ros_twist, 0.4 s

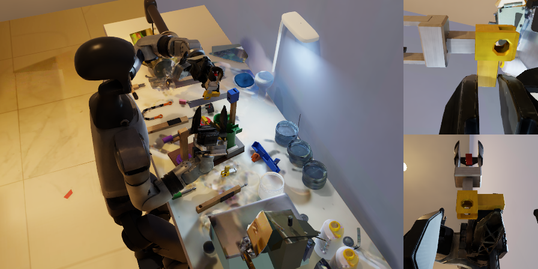R 236 -66 278, 24 27 93, 97 -2 -24, 67. L 256 -36 314, 6 -99 -15, -25 13 -96, 13. Camera -43 -771 1028, 22 63 -75, 94 -33 0

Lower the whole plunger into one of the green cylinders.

right_twist: {linear: {x: 0.001, y: 0.000, z: 0.001}, angular: {x: 0.00, y: 0.00, z: 0.00}}
right_gripper: {position: 0.067}
left_twist: {linear: {x: -0.001, y: -0.001, z: 0.000}, angular: {x: 0.00, y: 0.00, z: 0.00}}
left_gripper: {position: 0.000}
